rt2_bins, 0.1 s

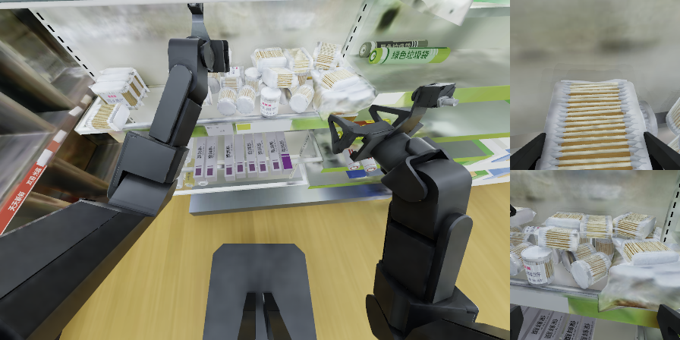R 478 -183 123, 95 29 -8, 29 -96 0, 99. L 737 149 119, 92 -7 -40, -7 -100 1, 70. Base. Camera 218 24 343, 50 0 -87, 0 -100 0

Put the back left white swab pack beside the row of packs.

0 128 128 128 128 128 128 2 127 137 126 129 129 132 181 128 128 128
